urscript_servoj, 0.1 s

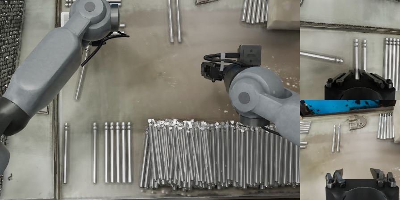R joints 43 31 -93 109 134 -17 44, 559 -225 115, 53 9 -84, 3 -100 -9, 70. L joints -3 -79 37 -49 -146 -36 -70, 694 84 16, 31 10 -95, 95 3 31, 10. Camera 112 -49 1229, 31 -1 -95, -2 -100 0
servoj([0.7433, 0.5399, -1.6189, 1.9086, 2.3320, -0.2908, 0.7599]) # right
rq_move(55) # right
servoj([-0.0609, -1.3795, 0.6536, -0.8601, -2.5498, -0.6363, -1.2287]) # left
rq_move(226) # left

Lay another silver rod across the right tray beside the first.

rq_move(56) # right
servoj([-0.0611, -1.3823, 0.6533, -0.8579, -2.5492, -0.6381, -1.2288]) # left
rq_move(185) # left
